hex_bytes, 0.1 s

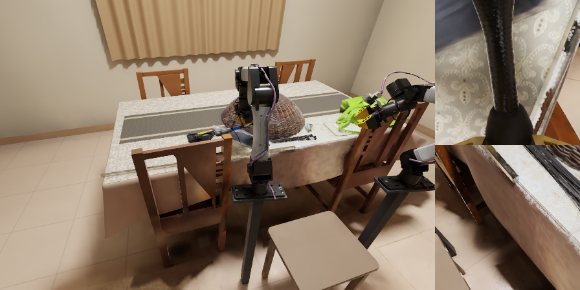R 626 457 837, -78 58 23, 32 7 94, 76. L 130 517 922, 4 100 -6, 51 -7 -85, 20. Camera 662, 0 57 82, 100 0 0

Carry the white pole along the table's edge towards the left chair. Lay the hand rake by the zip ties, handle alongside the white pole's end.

8008008007F980B7F53138B38488257F780389EFFF
